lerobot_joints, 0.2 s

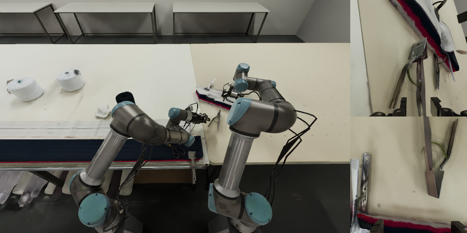R joints 73 -56 73 -108 -89 7, 728 -426 128, 2 1 -100, 39 92 2, 87. L joints 44 -40 90 -195 -115 -235, 593 -238 68, 20 -83 -52, -18 -55 82, 36. Camera -123 8 940, 66 -1 -75, -1 -100 0
{"right_j1.pos": 73.3, "right_j2.pos": -55.9, "right_j3.pos": 72.5, "right_j4.pos": -107.9, "right_j5.pos": -89.3, "right_j6.pos": 6.6, "right_grip.pos": 100, "left_j1.pos": 43.8, "left_j2.pos": -39.8, "left_j3.pos": 89.7, "left_j4.pos": -194.9, "left_j5.pos": -115.5, "left_j6.pos": -235.4, "left_grip.pos": 41}

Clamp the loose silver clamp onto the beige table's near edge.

{"right_j1.pos": 75.4, "right_j2.pos": -60.3, "right_j3.pos": 80.7, "right_j4.pos": -110.4, "right_j5.pos": -90.2, "right_j6.pos": 11.6, "right_grip.pos": 100, "left_j1.pos": 46.7, "left_j2.pos": -49.8, "left_j3.pos": 92.9, "left_j4.pos": -180.2, "left_j5.pos": -109.0, "left_j6.pos": -220.2, "left_grip.pos": 41}
